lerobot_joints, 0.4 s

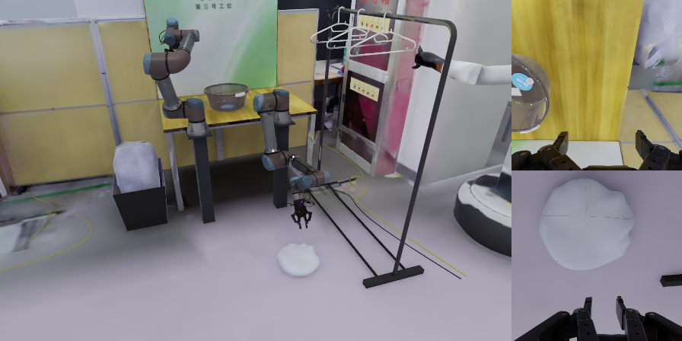R joints 98 -251 74 126 -81 -166, -642 -211 273, -65 8 -76, -15 -99 2, 35. L joints 72 -125 111 -102 -82 -16, 379 360 1165, 46 -1 -89, 1 100 -1, 88. Camera -2193 572 1614, 84 -26 -47, -31 -95 -2
{"right_j1.pos": 97.5, "right_j2.pos": -250.6, "right_j3.pos": 73.8, "right_j4.pos": 126.1, "right_j5.pos": -80.8, "right_j6.pos": -166.4, "right_grip.pos": 40, "left_j1.pos": 71.6, "left_j2.pos": -125.4, "left_j3.pos": 111.1, "left_j4.pos": -102.0, "left_j5.pos": -82.1, "left_j6.pos": -15.6, "left_grip.pos": 100}

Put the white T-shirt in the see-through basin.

{"right_j1.pos": 97.7, "right_j2.pos": -251.1, "right_j3.pos": 66.5, "right_j4.pos": 133.4, "right_j5.pos": -80.2, "right_j6.pos": -166.9, "right_grip.pos": 40, "left_j1.pos": 71.6, "left_j2.pos": -125.4, "left_j3.pos": 111.1, "left_j4.pos": -102.0, "left_j5.pos": -82.1, "left_j6.pos": -15.6, "left_grip.pos": 100}
